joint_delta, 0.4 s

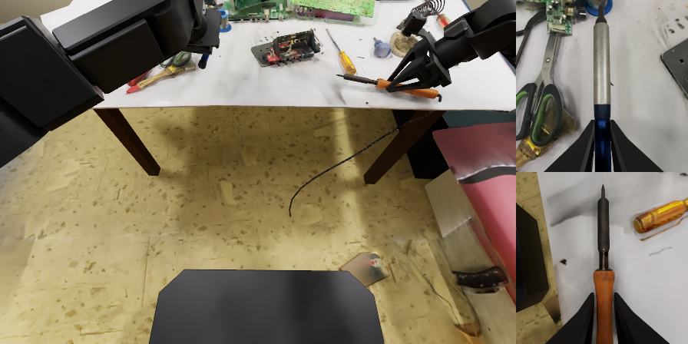R joints -58 42 49 -57 -65 70 60, 638 -269 23, 14 54 -83, 97 -25 0, 19. L joints 65 -27 -67 84 59 44 -67, 716 146 53, 54 -6 -84, -12 -99 0, 15. Torso joints 220. Base. Camera 215 24 365, 50 0 -87, 1 -100 0

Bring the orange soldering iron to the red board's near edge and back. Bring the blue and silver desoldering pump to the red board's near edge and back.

R495500505517507517498481 L488504500489500494516485 B500500500
